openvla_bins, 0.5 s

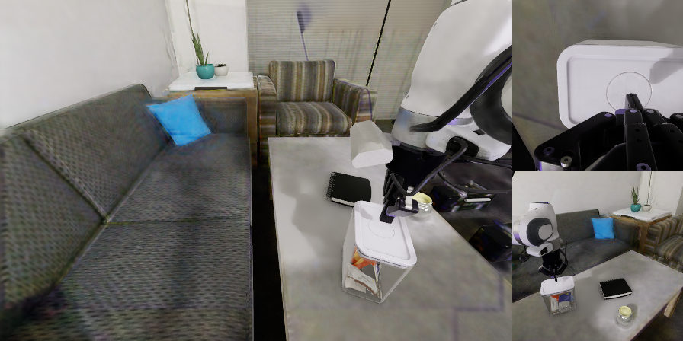R 266 95 415, 1 85 53, 35 -50 79, 0. Camera 508, -1 -84 -55

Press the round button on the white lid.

128 130 129 128 128 128 0
